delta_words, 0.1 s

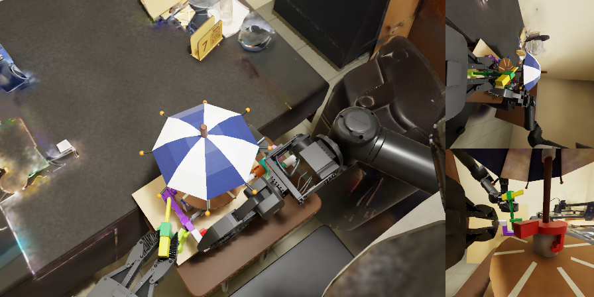R -32 669 117, -79 25 -57, 21 97 12, 16. L -92 634 128, 50 26 83, 86 -1 -52, 11. Camera 787, 0 91 42, 100 0 0

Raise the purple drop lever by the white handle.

R right 0 tipaway 0 close 16 L left 1 down 1 cw 8 close 11
